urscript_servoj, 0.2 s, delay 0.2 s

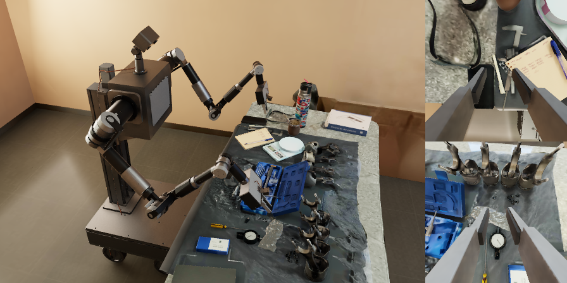R joints 143 -78 -88 -82 16 97 -9, 767 -373 195, 62 9 -78, 14 -99 -1, 22. L joints -125 -96 74 -105 13 123 20, 607 538 125, 25 0 -97, 0 -100 0, 35. Torso joints 465. Base. Head 0 43. Camera 866 -1537 1304, -23 79 -56, 96 28 0
servoj([2.4883, -1.3660, -1.5394, -1.4353, 0.2849, 1.6984, -0.1521]) # right
rq_move(185) # right
servoj([-2.1884, -1.6675, 1.2968, -1.8252, 0.2208, 2.1479, 0.3512]) # left
rq_move(146) # left
set_torso([0.465])
set_base([0.000, 0.000, 0.0000])
set_head([-0.0001, 0.7503])

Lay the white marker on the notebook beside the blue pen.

rq_move(186) # right
servoj([-2.1798, -1.6783, 1.2853, -1.8088, 0.2510, 2.1300, 0.3180]) # left
rq_move(150) # left
set_base([0.001, 0.000, 0.0012])
set_head([0.0000, 0.7481])
